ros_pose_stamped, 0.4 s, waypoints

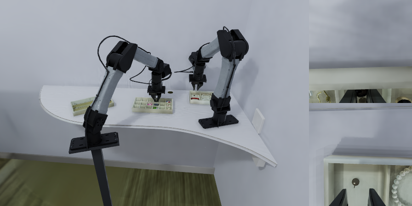R 302 -317 58, 28 -10 -96, -32 -95 1, 20. L 273 -47 19, 15 -4 -99, -33 -94 -1, 12. Camera -669 202 561, 84 -21 -50, -24 -97 0
right_pose: {position: {x: 0.3018, y: -0.3167, z: 0.0579}, orientation: {x: 0.976, y: -0.159, z: 0.147, w: 0.027}}
right_gripper: {position: 0.0203}
left_pose: {position: {x: 0.2727, y: -0.0468, z: 0.0188}, orientation: {x: 0.983, y: -0.166, z: 0.075, w: 0.007}}
left_gripper: {position: 0.0121}

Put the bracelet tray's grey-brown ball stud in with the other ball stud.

right_pose: {position: {x: 0.3028, y: -0.3128, z: 0.0339}, orientation: {x: 0.977, y: -0.153, z: 0.147, w: 0.026}}
right_gripper: {position: 0.0200}
left_pose: {position: {x: 0.2715, y: -0.0517, z: 0.0688}, orientation: {x: 0.983, y: -0.167, z: 0.080, w: 0.011}}
left_gripper: {position: 0.0074}
